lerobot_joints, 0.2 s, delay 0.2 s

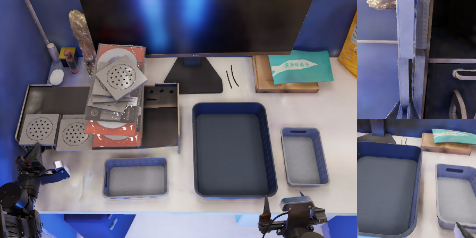R joints 6 2 1 -11 9 -1, 244 -299 123, 96 -4 -26, -3 -100 6, 88. L joints 17 111 35 78 20 90, 465 360 125, 100 -10 -1, -1 -1 -100, 9. Camera -7 3 1005, 51 -5 -86, -11 -99 0
{"right_j1.pos": 5.5, "right_j2.pos": 2.5, "right_j3.pos": 0.8, "right_j4.pos": -11.1, "right_j5.pos": 9.3, "right_j6.pos": -1.0, "right_grip.pos": 100, "left_j1.pos": 17.1, "left_j2.pos": 111.1, "left_j3.pos": 34.9, "left_j4.pos": 78.5, "left_j5.pos": 19.8, "left_j6.pos": 90.5, "left_grip.pos": 10}

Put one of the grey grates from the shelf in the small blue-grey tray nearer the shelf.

{"right_j1.pos": 5.5, "right_j2.pos": 2.5, "right_j3.pos": 0.8, "right_j4.pos": -11.1, "right_j5.pos": 9.3, "right_j6.pos": -1.0, "right_grip.pos": 100, "left_j1.pos": 17.0, "left_j2.pos": 110.8, "left_j3.pos": 34.9, "left_j4.pos": 79.6, "left_j5.pos": 19.8, "left_j6.pos": 90.5, "left_grip.pos": 0}
